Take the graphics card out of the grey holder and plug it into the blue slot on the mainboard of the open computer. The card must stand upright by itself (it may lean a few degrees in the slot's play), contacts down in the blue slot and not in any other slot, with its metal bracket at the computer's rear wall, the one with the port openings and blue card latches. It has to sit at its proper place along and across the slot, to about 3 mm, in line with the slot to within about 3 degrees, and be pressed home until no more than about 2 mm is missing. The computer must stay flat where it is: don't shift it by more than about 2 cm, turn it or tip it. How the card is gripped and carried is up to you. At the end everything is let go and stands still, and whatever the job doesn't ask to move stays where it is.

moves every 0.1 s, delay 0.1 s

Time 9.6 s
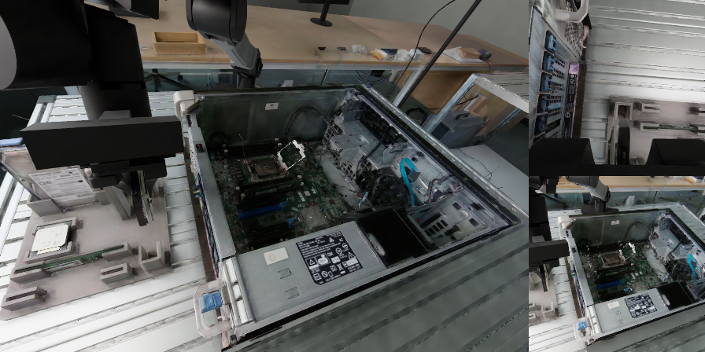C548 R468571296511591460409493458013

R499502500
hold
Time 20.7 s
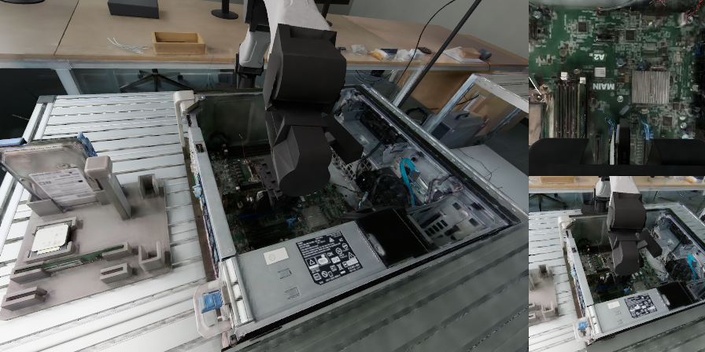C548 R519590311529595508537497407013

R497500509504501501490
R498500509504500501490
R497500509504501501490
R497500509504501501490
R498502504504501502490
R499504500505501502490
R499504499505501502490
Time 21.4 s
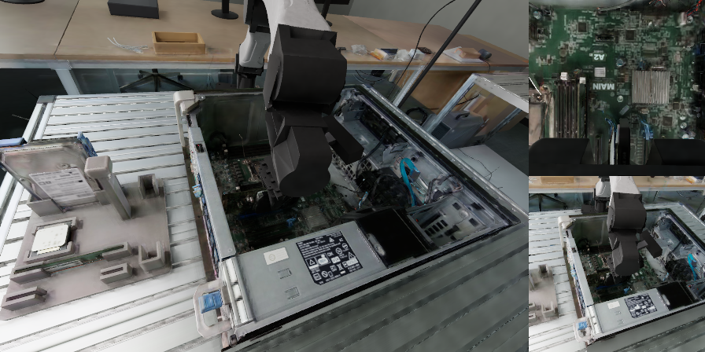C548 R519590311529595510536499407013

R497505499504500500490
R496505499502499498490
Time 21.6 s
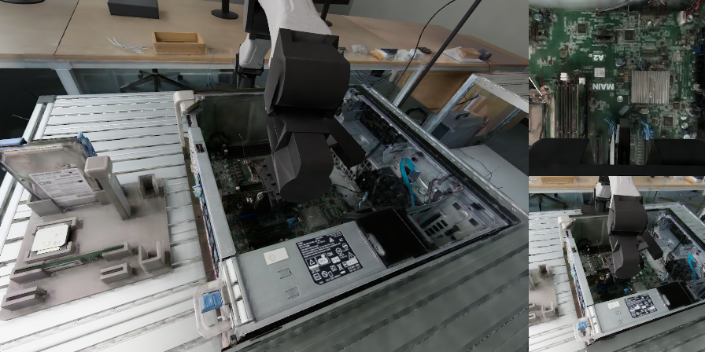C548 R519590310528595511536501407013

R495507499502499496490
R494509498503499494490
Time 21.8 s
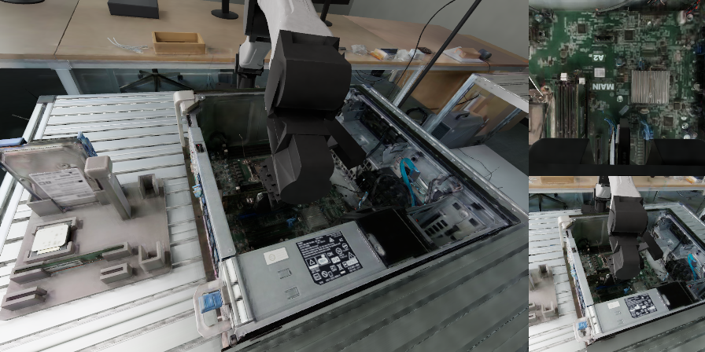C548 R519590310529595512536501407013

R493511498503499494490
R493512498502499495490
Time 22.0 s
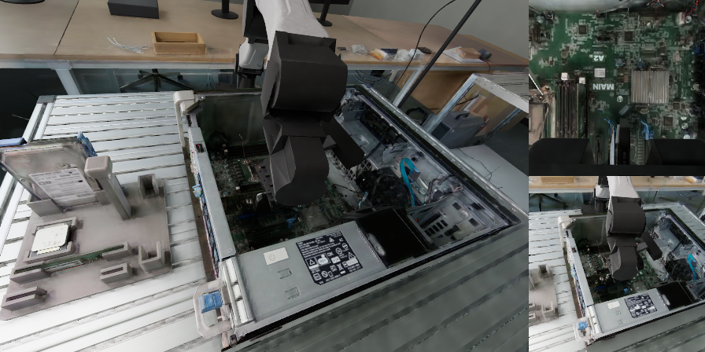C548 R519590310531594513536501407013

R494512499501499497490
R495514499
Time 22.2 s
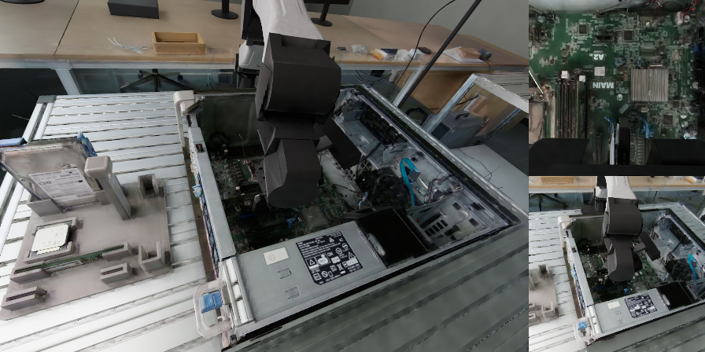C548 R519590310532594514536501407013

R495514499
R495514499
R495514499
R495514499
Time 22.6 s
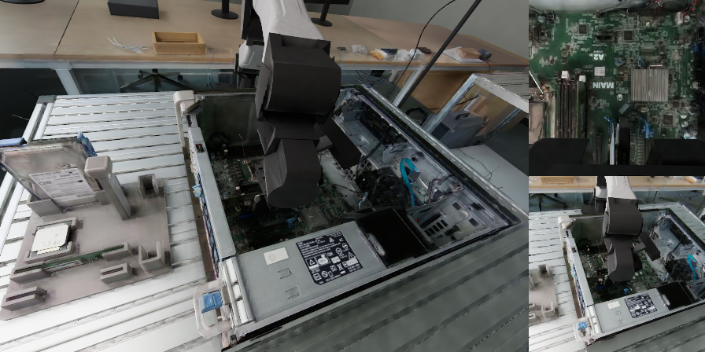C548 R519590310533594514536501407013

R495513499
R495513499
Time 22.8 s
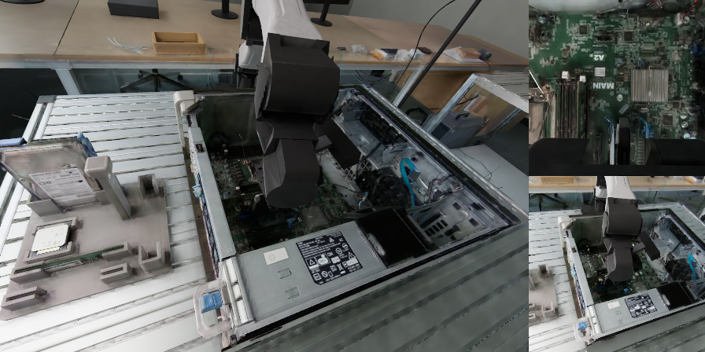C548 R519590310533593514536501407013

R495513499
R495513499
R494513499
R495514499
R495513499
R495513498
R495513498
R492510497
R489507496500500500490
R489505496500500500514
R489504496500500500510
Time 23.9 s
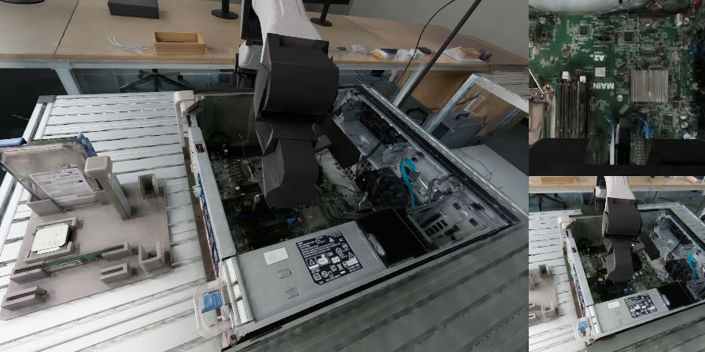C548 R519590310534593514536501407013

R489504496500500500532
R495499492497499499517
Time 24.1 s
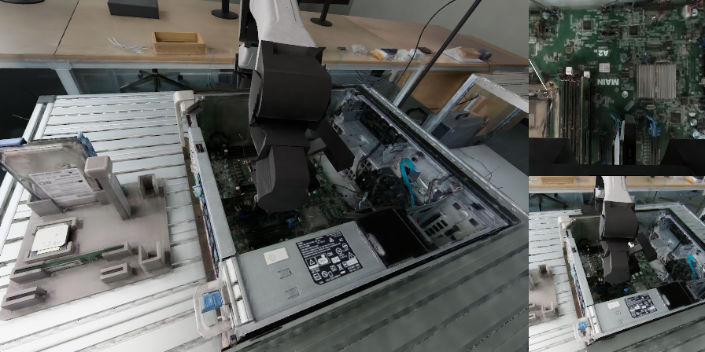C548 R515593311533593517534505406032

R501494492496498500512
R506493490494498498500
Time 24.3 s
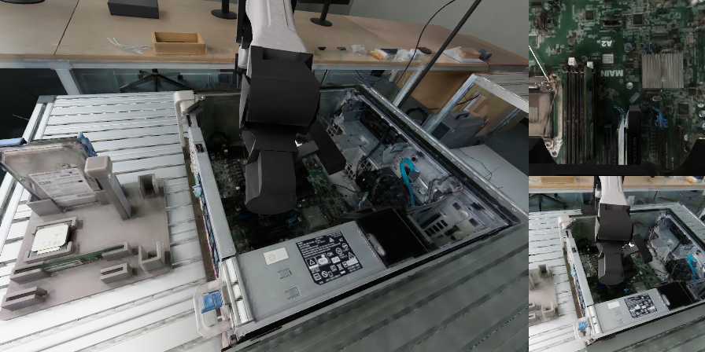C548 R514593312532593519534507406044

R507493488494498498500
R507493488494498498500
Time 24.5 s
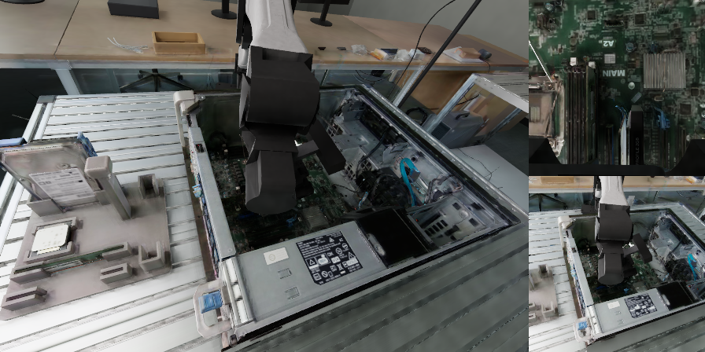C548 R514593312532593519534507406044

R507493488494498498500
R506484488491498498500
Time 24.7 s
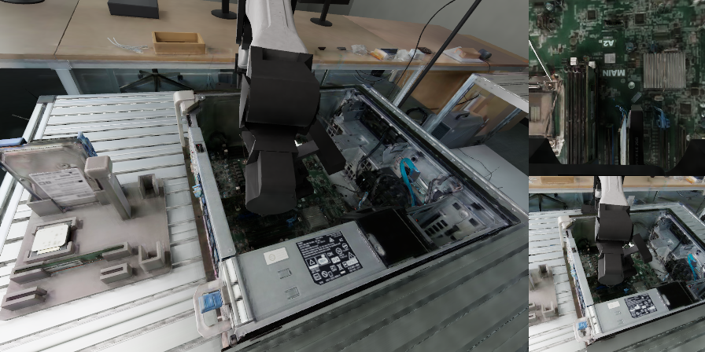C548 R514593312532593519534507406044

R505476488490499498500
R505459489486499497500
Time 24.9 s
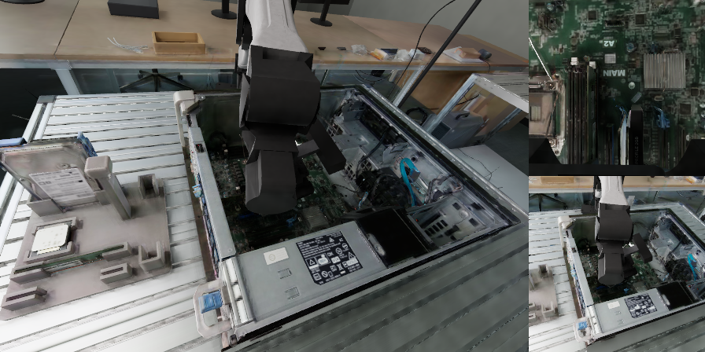C548 R514593312532593519534507406044

R505441489482499497500
R503424496479499497500
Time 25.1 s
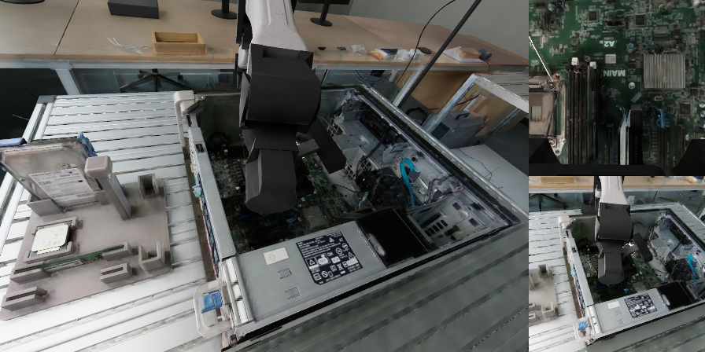C548 R514590312532593517535505406044

R500413503478500496500
R498423507480500497500
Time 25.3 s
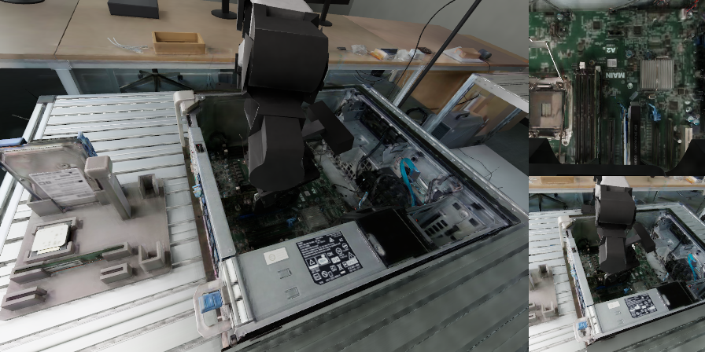C548 R514579313533594510535497406044

R498438508484500497500
R499464503488499497500
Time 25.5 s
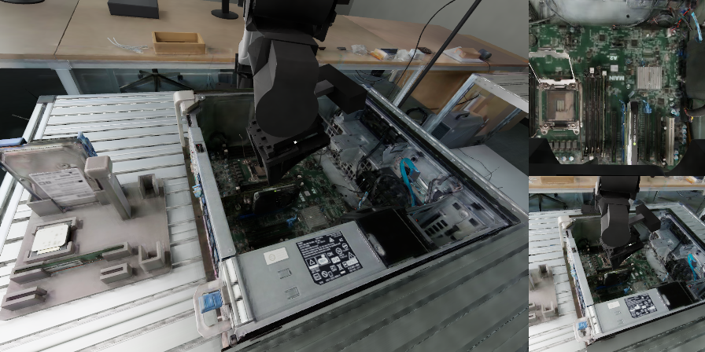C548 R513568316533594504535491407044

R500482497492499498500
R501491495494500498500
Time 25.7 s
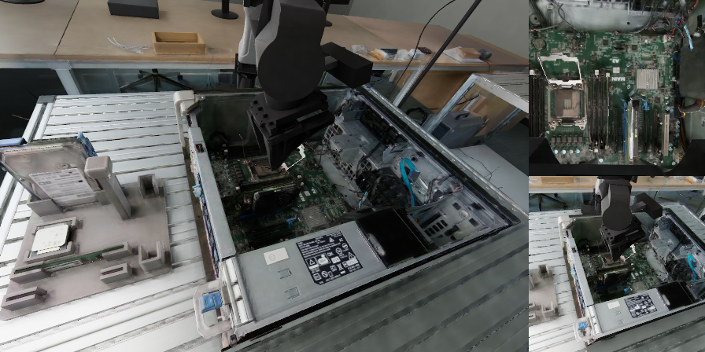C548 R513565317533594503535490407044

R502490493493500498500
R502490493493500498500
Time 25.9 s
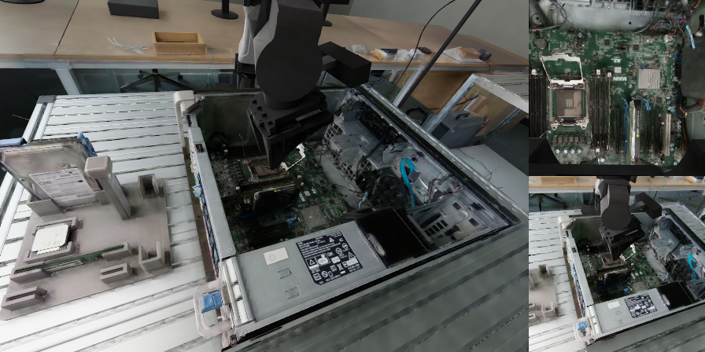C548 R513565317533594503535490407044

R502490493493500498500
R502489492492500498500
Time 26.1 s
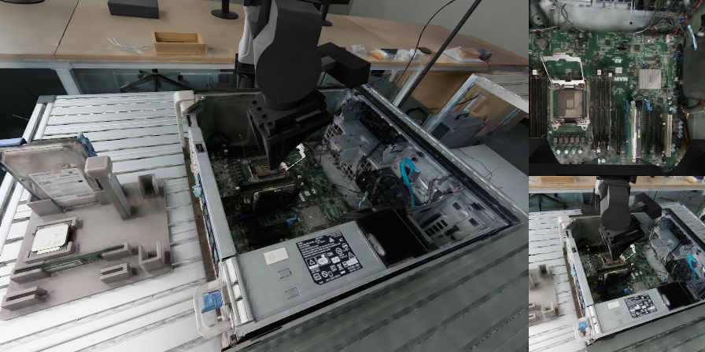C548 R513566318533594504535491407044

R502488490492500498500
R502488487491500498500
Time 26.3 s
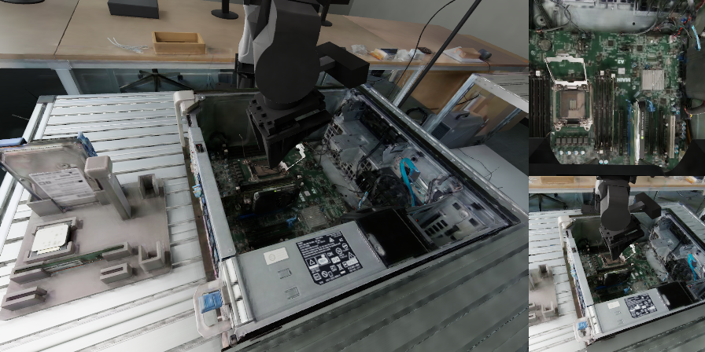C548 R513565319533594503535491407044

R502493486492500498500
R502497486494500498500
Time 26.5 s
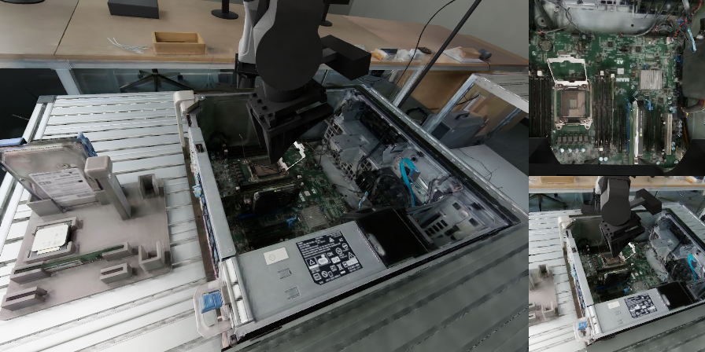C548 R513563318534594501535488407044

R502500488495500498500
R502501492
